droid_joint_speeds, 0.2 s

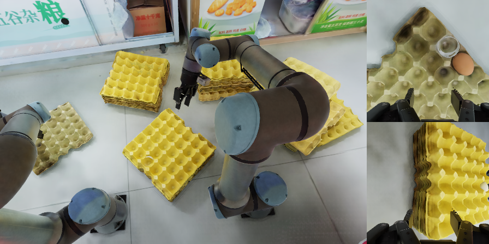R joints 97 -80 102 -88 -71 -41, 398 -38 164, -43 28 -86, -58 64 50, 62. L joints 122 -90 126 -135 -98 41, 337 627 110, 20 -4 -98, 16 99 0, 62. Camera -143 -6 962, 50 -3 -87, -9 -100 -1

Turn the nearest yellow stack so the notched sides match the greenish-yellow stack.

[0.01, 0.00, 0.06, -0.06, 0.01, 0.01, 0.29, 0.00, 0.00, 0.00, 0.00, 0.00, 0.00, 0.29]
